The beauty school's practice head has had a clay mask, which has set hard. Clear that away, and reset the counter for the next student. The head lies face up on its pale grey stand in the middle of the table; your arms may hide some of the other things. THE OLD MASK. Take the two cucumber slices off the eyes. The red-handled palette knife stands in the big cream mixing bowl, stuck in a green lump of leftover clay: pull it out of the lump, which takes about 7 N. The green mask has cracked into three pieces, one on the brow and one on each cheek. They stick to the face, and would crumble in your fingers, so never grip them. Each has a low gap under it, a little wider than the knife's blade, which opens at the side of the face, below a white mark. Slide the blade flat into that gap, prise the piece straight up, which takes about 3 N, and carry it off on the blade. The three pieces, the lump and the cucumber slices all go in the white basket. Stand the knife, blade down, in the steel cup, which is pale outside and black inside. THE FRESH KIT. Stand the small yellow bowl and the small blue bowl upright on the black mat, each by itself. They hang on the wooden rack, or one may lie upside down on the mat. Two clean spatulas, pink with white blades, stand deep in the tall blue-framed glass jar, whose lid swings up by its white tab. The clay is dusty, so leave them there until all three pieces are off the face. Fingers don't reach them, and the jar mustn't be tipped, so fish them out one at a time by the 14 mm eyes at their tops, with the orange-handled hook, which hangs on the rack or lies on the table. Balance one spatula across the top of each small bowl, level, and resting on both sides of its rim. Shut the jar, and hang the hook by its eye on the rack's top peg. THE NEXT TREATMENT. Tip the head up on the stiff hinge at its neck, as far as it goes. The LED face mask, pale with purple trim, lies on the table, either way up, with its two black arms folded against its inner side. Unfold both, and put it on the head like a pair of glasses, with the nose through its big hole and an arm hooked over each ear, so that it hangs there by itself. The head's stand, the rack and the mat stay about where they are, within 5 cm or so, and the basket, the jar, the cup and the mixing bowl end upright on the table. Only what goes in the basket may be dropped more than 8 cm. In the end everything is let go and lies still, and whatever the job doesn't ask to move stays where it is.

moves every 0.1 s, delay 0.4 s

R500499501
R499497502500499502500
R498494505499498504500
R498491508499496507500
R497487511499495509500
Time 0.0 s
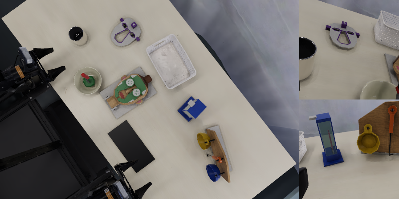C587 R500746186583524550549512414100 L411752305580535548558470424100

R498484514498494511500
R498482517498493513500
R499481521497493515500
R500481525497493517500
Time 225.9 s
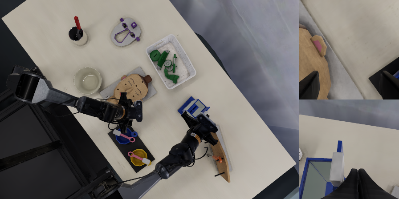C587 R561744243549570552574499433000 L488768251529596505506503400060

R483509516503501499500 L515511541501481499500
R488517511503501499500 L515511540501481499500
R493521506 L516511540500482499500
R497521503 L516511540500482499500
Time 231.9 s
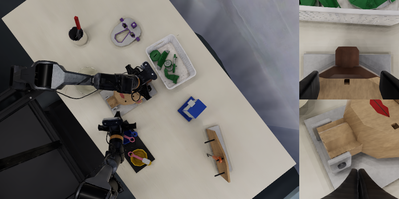C587 R472784246496569572600499507000 L500771283528594521555503416060

hold
R501509500 L504510503
R502519501 L508520506
R502521501 L511526508
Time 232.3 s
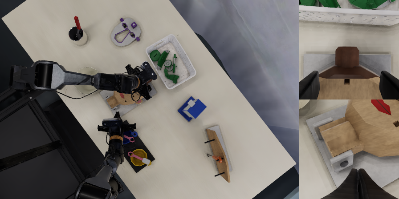C587 R471784246495569572600500507000 L500771283528594521555503416060

R503517502 L512525508500500498500
R504510502 L511517506
R503510501 L511512504
R503510501 L509511502
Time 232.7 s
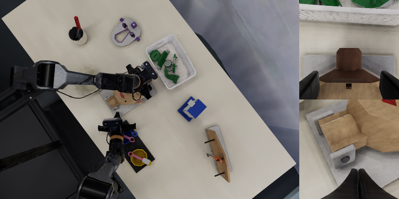C587 R471789246494570572600502507000 L501777285526594522555504417060

R503511500 L508510502
R503512497 L507506501
R503512495497501498500 L507504501
R503512493495501498500 L506505501
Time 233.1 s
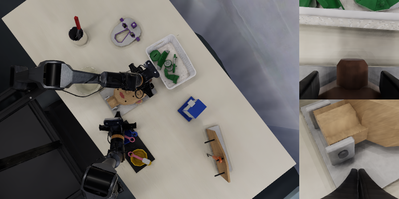C587 R471791247494568573600501507000 L503783287527594522555503417060

R503511493495501498500 L507506501
R503511492494501498500 L506507501
R503511492494501498500 L505506501
R502511492494501499500 L504503500
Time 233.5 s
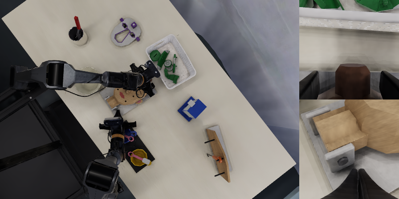C587 R471791248494565576600501507000 L504785288527594522555503417060

R502510492495501499500 L503501500
R502510493495501499500 L502501500
R502510493495501499500 L502501500
R502511493495501500500 L502500500
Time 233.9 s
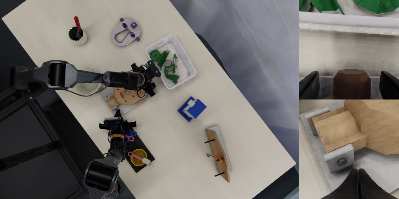C587 R471791248494565576600500507000 L505787288528594521555502417060

R502511492494501500500
R502511492494501500500
R502511492494501500500
R502510492495501500500
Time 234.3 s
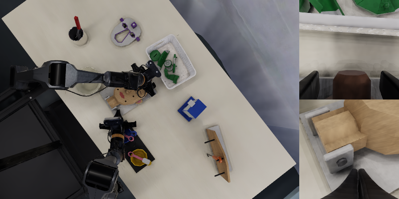C587 R471791248495565576600500507000 L505788288528594521556502417060

R502510493495501500500
R502510493495501500500 L501499500500500500466
R502509493495501500500 L501499500500500500466
R502509493495501500500 L499501499499500501480
R502510493495501500500 L497503498499499502492
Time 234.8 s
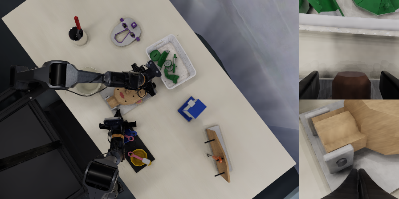C587 R471791248494565576600500507000 L506788288528594521556502417060

R502510493495501500500 L497503498499499502492
R502510493495501500500 L498502498499499501492
R502510493495501500500 L499502498
R502510493495501500500 L499502498
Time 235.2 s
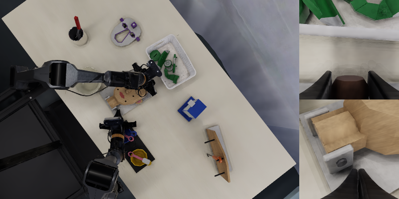C587 R471791248495564576600500507000 L507787289529593522555502417034

R502510493495501500500 L499501498
R502510493495501500500 L499501499
R502509493495501500500 L498489498500500500490
R502510493495501500500 L496476497501501499490
R502510493495501500500 L494465496502501498490
R502510493495501500500 L491455496502501497490
R502510493495501500500 L488448493502501497490
R502510493495501500500 L486447491503502497490
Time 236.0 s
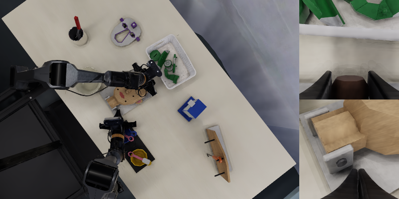C587 R471791248495564576600500507000 L507787289529593522555502417034

R502509493495501500500 L483449489503502497490
R502510493495501500500 L481451488503502497490
R502510493495501500500 L478453485503502498490
R502510493495501500500 L476455484503502498490
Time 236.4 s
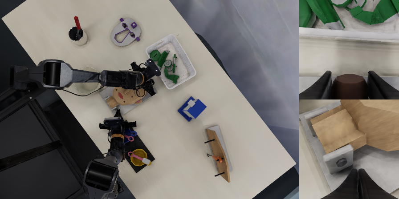C587 R471791249495564576600500507000 L506778288532592522555501417034

R502510492495501500500 L474457483503502497490
R502510492495501500500 L473459481504503496490
R502509493495501500500 L471462480505503494490
R502509493495501500500 L470464479506503493490
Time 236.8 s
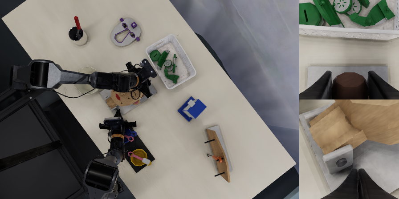C587 R471791249495564576600500507000 L502764285536590525555501417034

R502509493495501500500 L469467478508504489490
R502509493495501500500 L468471477510504486490
R502509493495501500500 L468474476511504484490
R502509493495501500500 L468476476511504483490
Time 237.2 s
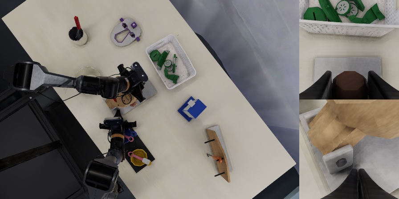C587 R471791249495564576600500507000 L495752281543585529555501416034

R502510493495501500500 L469480477511504483490
R502510493495501500500 L472484478510504485490
R502509493495501500500 L479490482507504489490
R502509493495501500500 L482493484506504492490
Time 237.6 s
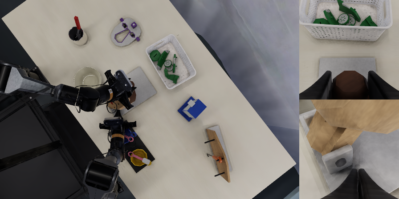C587 R471791249495564576600500507000 L486742275557572538554501416034

R502510492495501500500 L484495486505505493490
R502510493495501500500 L484497486504504494490
R502509493495501500500 L488499488503505496490
R502509493495501499500 L489500490502504497490
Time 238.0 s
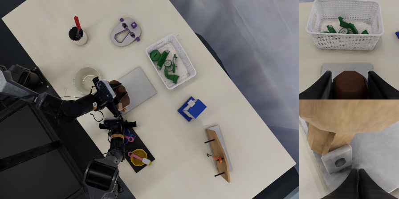C587 R471791249495564576600500507000 L479738271567560544554501416034

R502510493495501499500 L490500489502504498490
R502509493495501500500 L489500489502504498490
R502509493495501500500 L489500488502504497490
R502509493495501500500 L489499487502505497490
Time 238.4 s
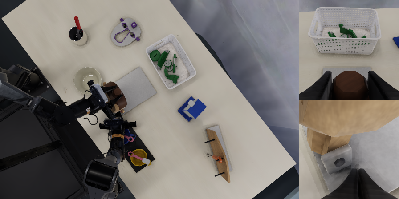C587 R471791249494564576600500507000 L476736268571553546554501416034

R502509493495501500500 L490500488502505498490
R502509493495501500500 L491500488502505499490
R502509493495501500500 L492500489501505500490
R502509493495501500500 L493500489501505501490
